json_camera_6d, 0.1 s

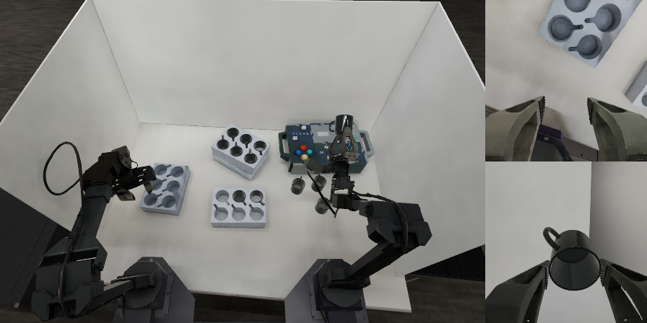R 317 -90 829, 8 -99 7, 0 -7 -100, 50. L -332 108 868, 3 52 85, 92 -35 18, 46. Camera 1030, -2 -53 -85
{"right": {"position": [0.317, -0.090, 0.829], "rotation": [-0.997, -0.077, 0.001, 0.005, -0.068, -0.998], "gripper": 0.050}, "left": {"position": [-0.332, 0.108, 0.868], "rotation": [-0.393, -0.780, 0.487, 0.919, -0.349, 0.183], "gripper": 0.046}}

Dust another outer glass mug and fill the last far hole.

{"right": {"position": [0.315, -0.097, 0.805], "rotation": [-0.998, -0.066, 0.018, -0.023, 0.074, -0.997], "gripper": 0.036}, "left": {"position": [-0.332, 0.108, 0.868], "rotation": [-0.394, -0.779, 0.488, 0.919, -0.350, 0.184], "gripper": 0.046}}
